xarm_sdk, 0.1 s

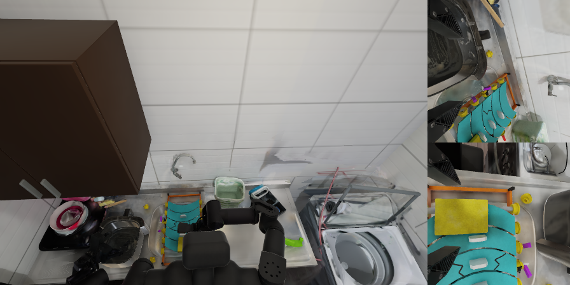R 265 96 132, -2 41 -91, 100 3 0, 99. L 264 447 231, 74 -30 -60, -39 -92 -2, 103. Camera -107 -14 1352, 70 -3 -72, -1 -100 3
right.set_servo_cartesian([265.2, 96.4, 132.0, -179.8, -24.0, 91.6])
right.set_gripper_position(820)
left.set_servo_cartesian([264.3, 446.5, 231.2, -177.8, -53.1, -24.6])
left.set_gripper_position(850)

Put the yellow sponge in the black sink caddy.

right.set_servo_cartesian([267.0, 99.4, 122.0, -179.9, -24.1, 91.8])
right.set_gripper_position(828)
